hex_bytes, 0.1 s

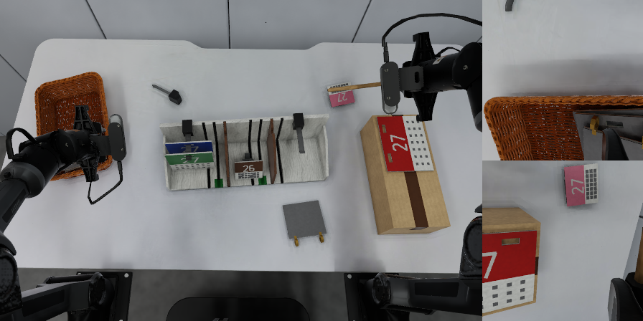R 334 591 409, -5 87 49, -12 -50 86, 16. L -313 712 331, 0 85 53, 7 52 -85, 34. Camera 877, 1 93 37, 100 -1 0

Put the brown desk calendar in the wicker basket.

800800800800800800FFF84A8127F77DE81E802A40
